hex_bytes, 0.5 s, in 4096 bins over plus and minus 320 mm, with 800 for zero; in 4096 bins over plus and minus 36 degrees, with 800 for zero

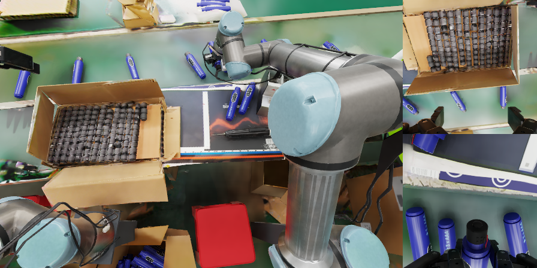R 75 683 663, -6 92 38, -98 1 -18, 39. L -426 345 317, -1 89 45, -100 -2 2, 87. Camera 758, 0 92 40, 100 0 0

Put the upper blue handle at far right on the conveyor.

8398048927EE7FE7F664F80080080080080080001B
